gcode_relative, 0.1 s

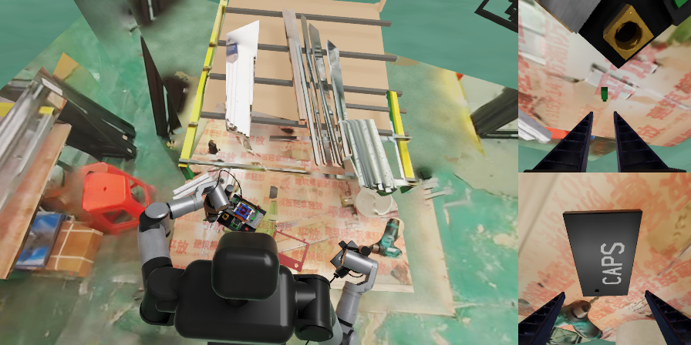R 201 -506 71, 18 -19 -97, 74 68 1, 103. L 360 214 63, -7 25 -97, -96 -29 0, 28. Camera 10 -49 1379, 42 1 -91, 5 -100 1

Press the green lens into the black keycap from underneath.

T1 G91 G1 X0.4 Y-0.3 Z-4.0 A-0.3 B0.3 C0.2 S103.1
T2 G91 G1 X-0.8 Y0.4 Z-4.6 A0.0 B0.0 C0.0 S28.8
